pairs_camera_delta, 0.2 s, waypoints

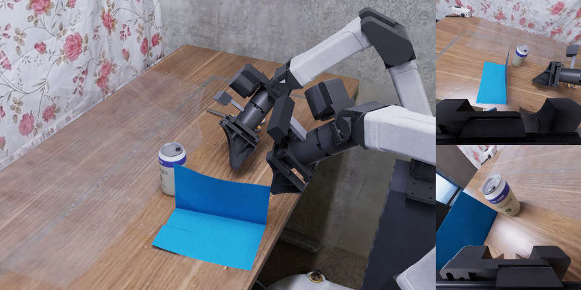R 44 49 1122, -62 79 0, -16 -13 98, 26. L 122 72 904, -69 35 63, 27 -68 68, 53. Camera 732, 0 -82 -57

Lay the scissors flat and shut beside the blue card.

R: position x=+7 y=-48 z=+28 rotation rx=+5.5 ry=+5.8 rz=+1.5 grip=+8 | L: position x=+6 y=-15 z=-33 rotation rx=+0.2 ry=-4.5 rz=+0.5 grip=+7
